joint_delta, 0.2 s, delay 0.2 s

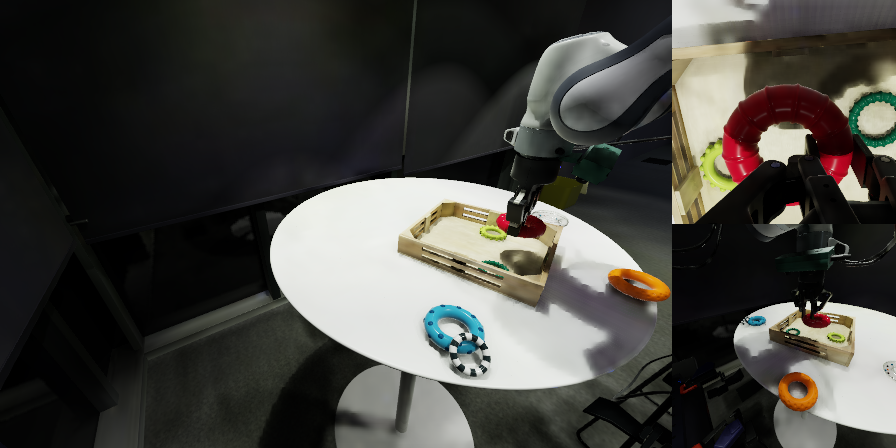R joints -3 11 0 -130 -5 141 -12, 538 -34 95, 1 -3 -100, -22 97 -3, 29. Camera 279 552 403, 77 -42 -48, -49 -87 -4

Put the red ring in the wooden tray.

R506616523613511496450471
